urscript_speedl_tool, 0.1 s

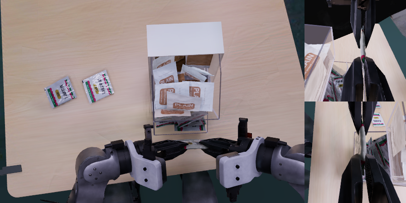R 97 542 18, -77 61 21, -7 -41 91, 4. L 55 537 14, 94 28 21, 8 41 -91, 2. Camera 715, -1 98 19, 100 1 0

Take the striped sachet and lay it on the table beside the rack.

speedl(in_tool([0.016, 0.012, -0.001, -0.06, 0.07, -0.04]), a=5) # right
rq_move(255) # right
speedl(in_tool([0.000, 0.000, 0.000, 0.00, 0.00, 0.00]), a=5) # left
rq_move(161) # left
